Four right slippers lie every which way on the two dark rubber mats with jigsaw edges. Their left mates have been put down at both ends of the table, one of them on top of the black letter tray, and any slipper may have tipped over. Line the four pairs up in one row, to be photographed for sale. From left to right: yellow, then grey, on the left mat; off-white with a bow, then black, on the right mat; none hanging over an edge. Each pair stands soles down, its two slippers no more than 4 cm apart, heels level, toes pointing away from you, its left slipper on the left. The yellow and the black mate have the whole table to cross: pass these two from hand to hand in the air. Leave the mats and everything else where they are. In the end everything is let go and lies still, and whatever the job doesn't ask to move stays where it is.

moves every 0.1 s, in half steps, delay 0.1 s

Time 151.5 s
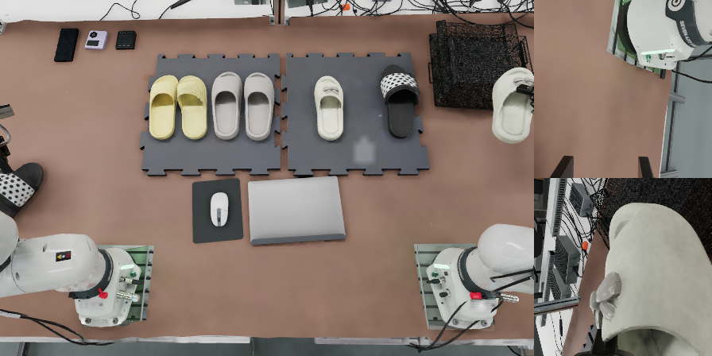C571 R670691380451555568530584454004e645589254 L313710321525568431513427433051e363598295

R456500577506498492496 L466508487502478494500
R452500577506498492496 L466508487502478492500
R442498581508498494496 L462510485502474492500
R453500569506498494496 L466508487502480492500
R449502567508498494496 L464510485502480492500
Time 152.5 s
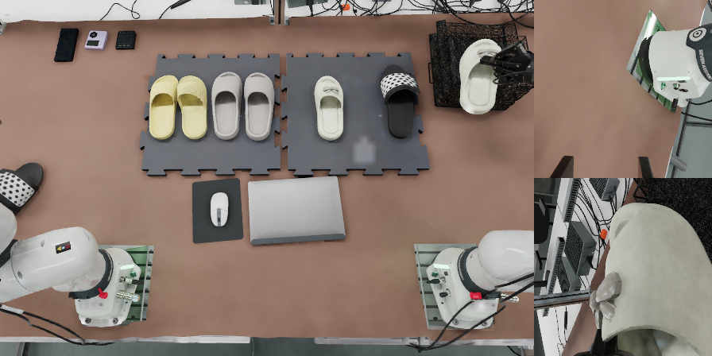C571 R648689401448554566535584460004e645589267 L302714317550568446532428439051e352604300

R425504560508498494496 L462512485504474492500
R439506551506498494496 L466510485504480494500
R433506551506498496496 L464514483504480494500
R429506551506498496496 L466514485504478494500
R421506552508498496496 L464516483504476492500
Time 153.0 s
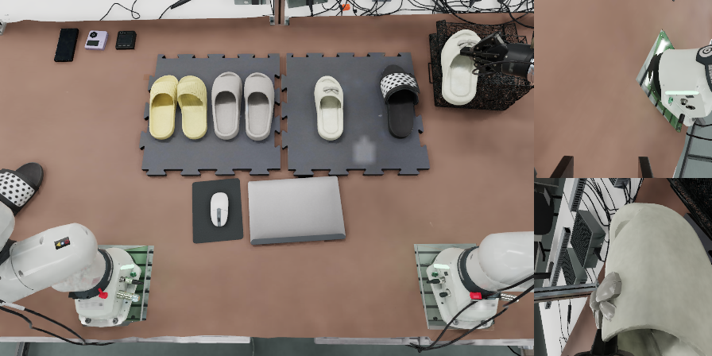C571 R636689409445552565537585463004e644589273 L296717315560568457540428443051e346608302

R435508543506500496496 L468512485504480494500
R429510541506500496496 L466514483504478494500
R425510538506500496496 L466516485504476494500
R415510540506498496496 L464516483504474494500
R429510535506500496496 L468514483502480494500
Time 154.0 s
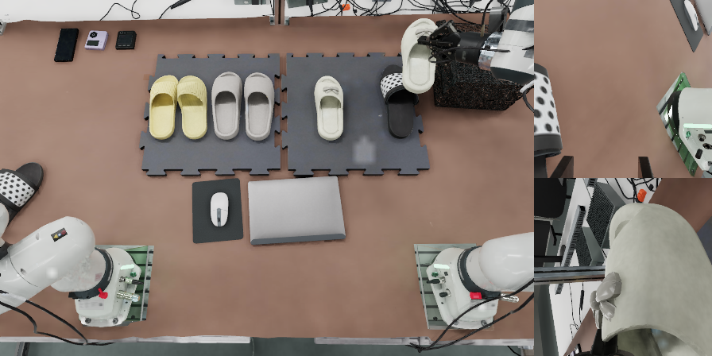C571 R607690419440549564537587468004e640591283 L286723311574565483552428453051e333617301

R420516518504500498496 L472520487500472496500
R410514518504498498496 L470522487500470496500
R426514517 L476518488500476496500
R422516512502500498496 L478522486500474496500
R418518512 L480526490500472496500
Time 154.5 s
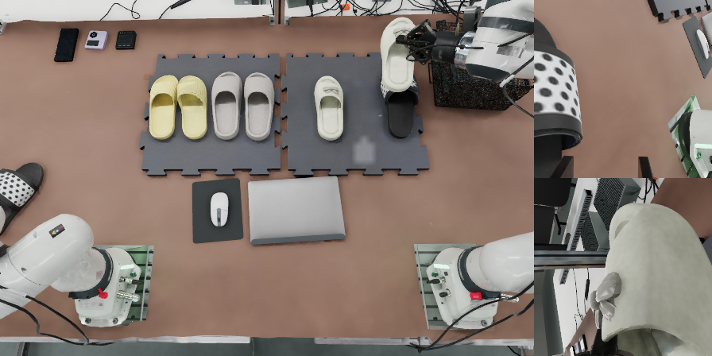C571 R593691421437547562536588469004e637593287 L281728309577563498557428460051e326621299

R408518508502500498496 L480530490502470494500
R422518506 L482524490500476496500
R420520502502500498496 L490524490500478496500
R418520500502500498496 L498524496500480496500
R408522498502500498496 L504526500500480498500
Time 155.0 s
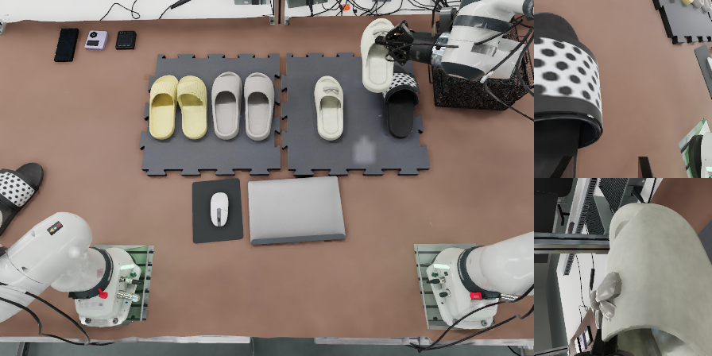C571 R578692421435546560535589470004e634594291 L278733308579561511561427468051e322625297

R424520498 L506522500498484498500
R420522494500500498496 L506514496498488500500
R416524492 L504508496498492500500
R408526488500500498496 L502504496498494502500
R424524488 L502504496498494502500
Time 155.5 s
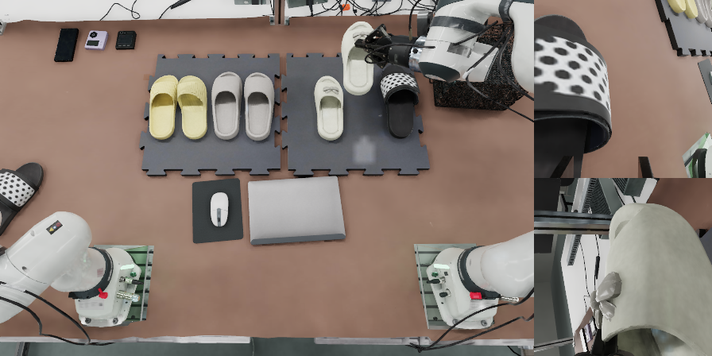C571 R563694420433544559533590471004e630596294 L279736308579559517561426471051e320627296

R422526484498500498496 L502504496
R418528482498500498496 L502502496
R410530478498500498496 L502500498
R424528480 L504498500
R423532474498500496496 L502494502
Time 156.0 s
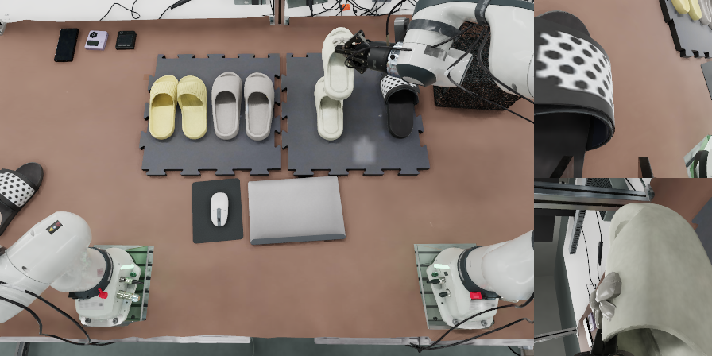C571 R549696417430543557532590470004e627598298 L279737307579559517562426473051e320626296

R421534472498500498496 L502492502
R413536466498498498496 L502492502
R429534471 L502492502
R429540467496498496496 L502496502
R429546463496500498496
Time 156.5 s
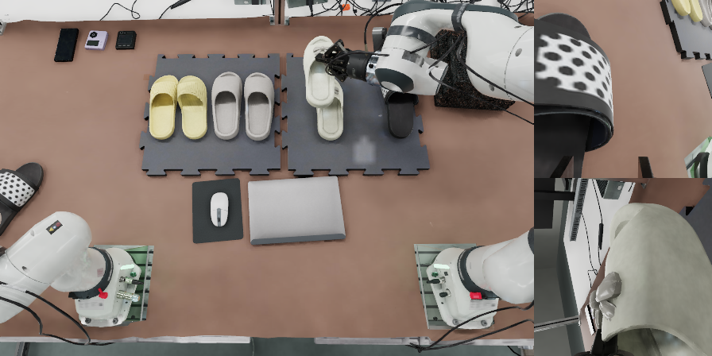C571 R535700412427542554530590470004e622601301 L279736308578560518563427473051e320626296

R423552454
R435546461498500496496 L502504498
R453566465 L500502498
R470582475498500496496
R480598480
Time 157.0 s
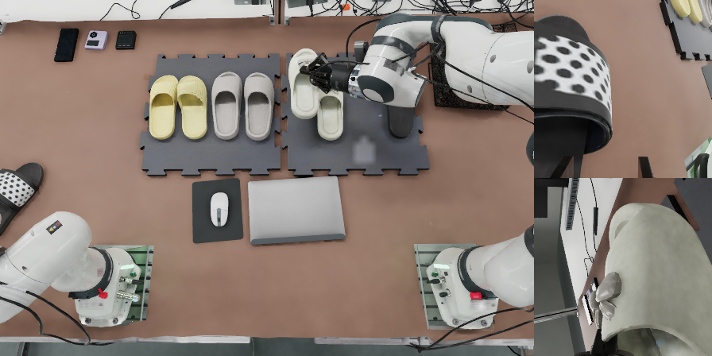C571 R524707406426542552529590468004e618604304 L279736308578560519563427473051e321625296

R486604486
R488600488
R488586490
R488568490
R486546490
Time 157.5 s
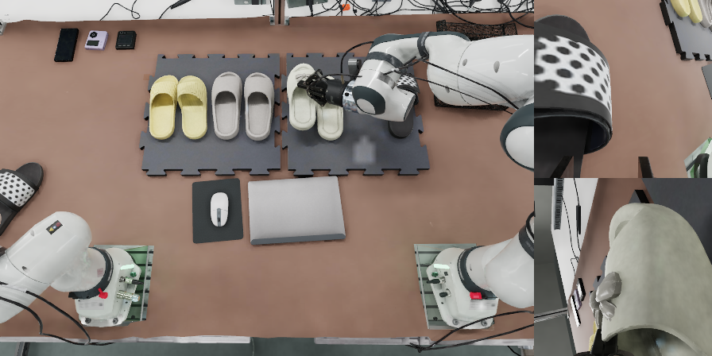C571 R524723405426543552529590467004e615610310 L279736308578560519563427473051e321625296

R486536490
R488530488
R488530488
R490532488
R490534488
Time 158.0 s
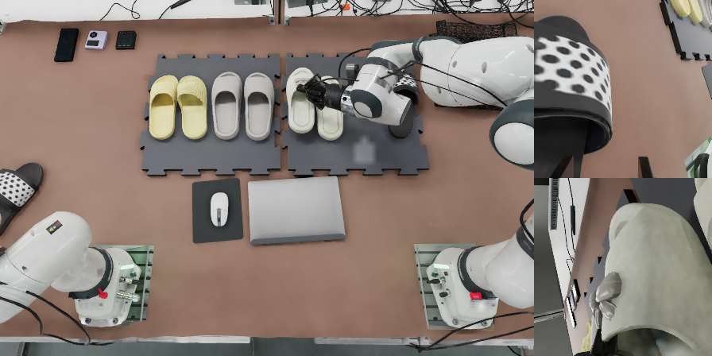C571 R524728406426542552529590468004e613613313 L279736308578560519563427473051e321625296

R488534488
R488534488
R488528486
R488522486
R490516486
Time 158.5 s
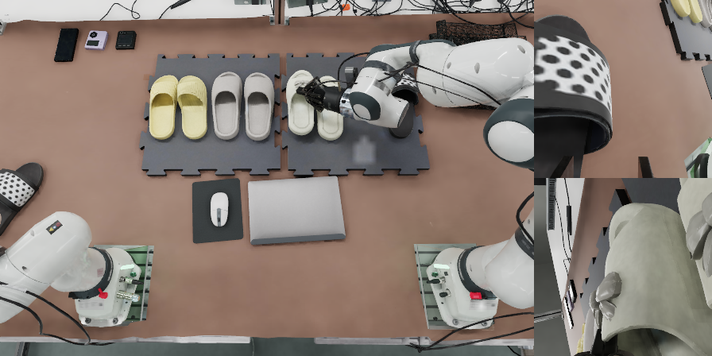C571 R524732406426542552529590468004e612615314 L279736308578560519563427473051e321625296

R490512488
R490512488
R490512488
R494510490
R500508494
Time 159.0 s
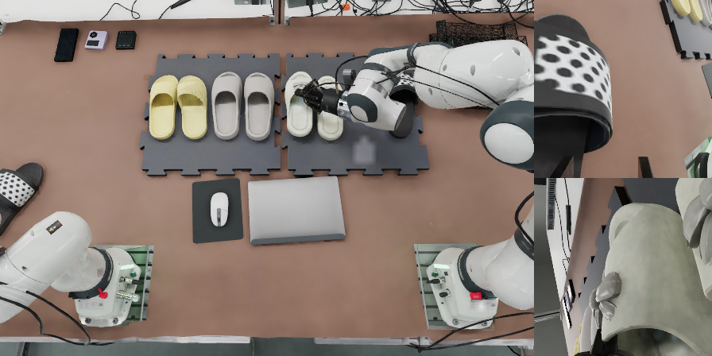C571 R522733404426543553530590469004e611615314 L279736308578560518563427473051e321625296

R504504500
R506502502
R504500502
hold
hold
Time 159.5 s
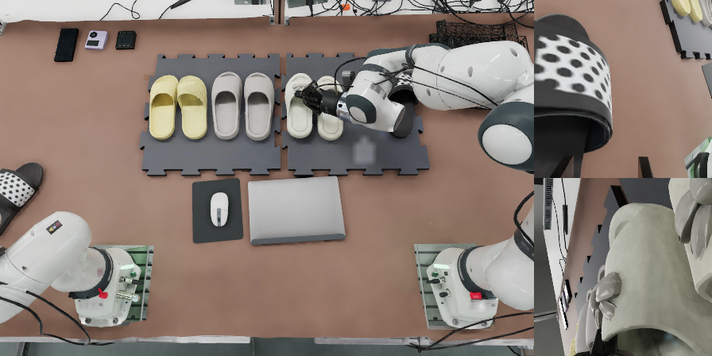C571 R522734404427544553531590468004e611615314 L279736308578560518563427473051e321625296

hold
hold
R498508498500500494496 L504502504
R496516498502500490496 L508502508
R494522498502498490496 L524514512
R490526498502498492496 L540528517
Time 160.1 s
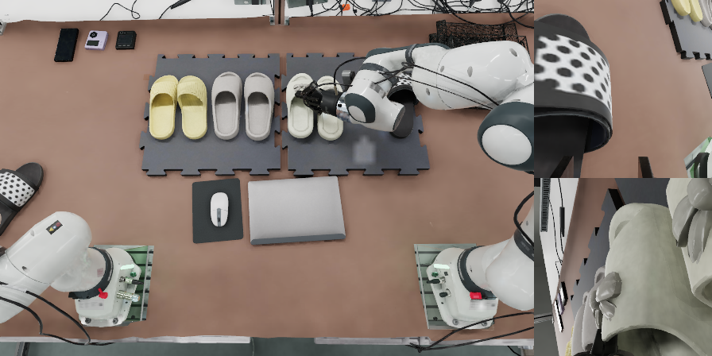C571 R523735404429546553533589469004e610616314 L279736308578560518563427473051e321625296

R494526502 L558542519
R496524504 L570552519
R498518504 L568548519
R500510504 L562538519
R500504504 L542520519506498504500
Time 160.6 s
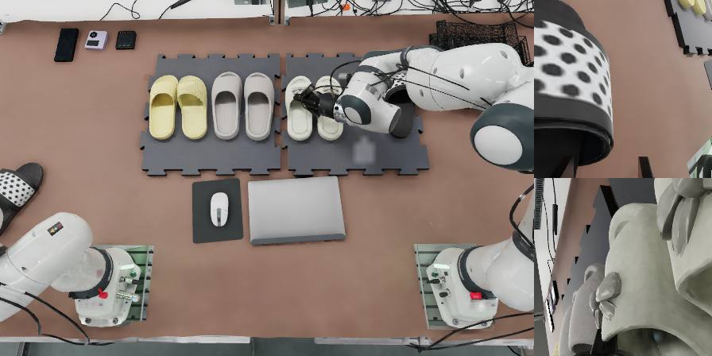C571 R522738404430547553536588469004e609617315 L287744309579559515561425474051e322625299

R500504502 L526506517508496504500
R498504502500500498537 L512496524510496504490
R498504502500500498537 L501492530510496504490
R498504502500500500536 L499490528510496504491
R500504500500500500523e486502492 L495488526510496504500
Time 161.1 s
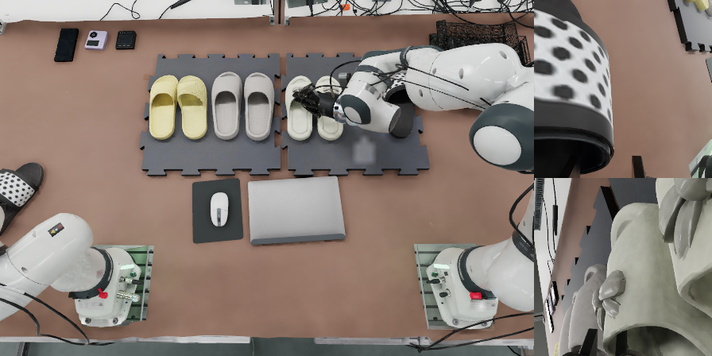C571 R522738404430547553536588469025e608618315 L290746310580559513560424475041e323625300

R502506498500500500509e488502494 L498488524510496504460
R500506498 L500490522510494504460
R496502496 L502490522510494502460
L504490520508494502476
L500494522508494504489
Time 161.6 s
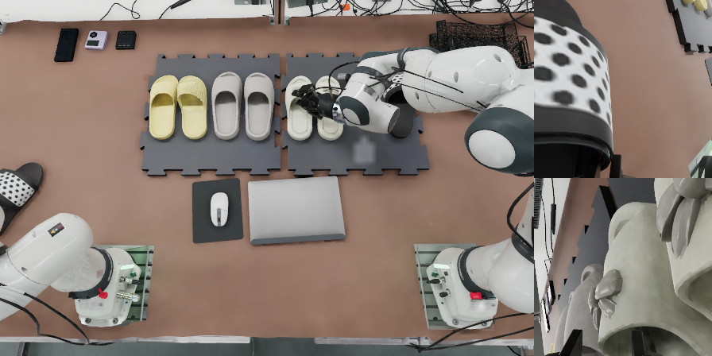C571 R522739404430548553538588470040e607618314 L290745310580559513560425474011e324625300

L502496520508494504489
L502498520508494504490
L504500516506496504490
L504504510504498502491
L504506508
